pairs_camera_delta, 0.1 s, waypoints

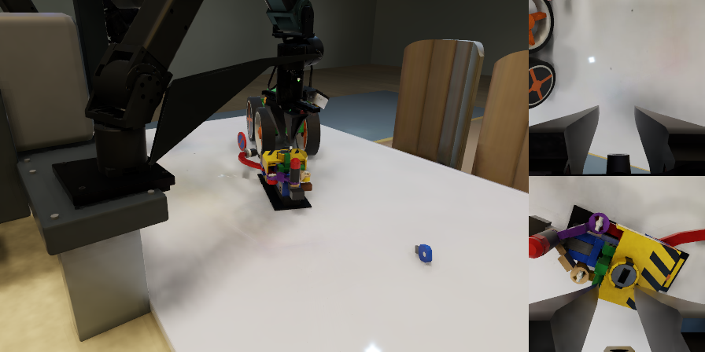R 49 -90 857, -3 90 43, -56 -37 74, 32. L -306 -243 1030, 34 75 57, -84 51 -18, 37. Camera 383, 0 -93 -37

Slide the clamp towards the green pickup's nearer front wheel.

R: position x=+1 y=+4 z=-2 rotation rx=+3.8 ry=-14.0 rz=-6.5 grip=-5 | L: position x=-1 y=+1 z=+0 rotation rx=-0.3 ry=+0.1 rz=-0.5 grip=-1
